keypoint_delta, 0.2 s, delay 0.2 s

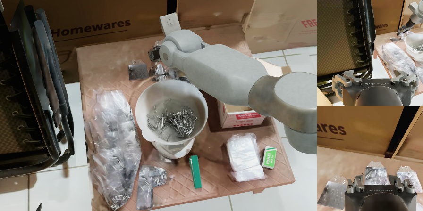R 16 1020 667, -14 84 53, 94 -5 32, 64. L -294 829 174, 8 58 81, 99 3 -12, 102. Camera 1033, 0 90 43, 100 0 0

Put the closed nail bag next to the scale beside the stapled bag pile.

R501500500496499499505499502
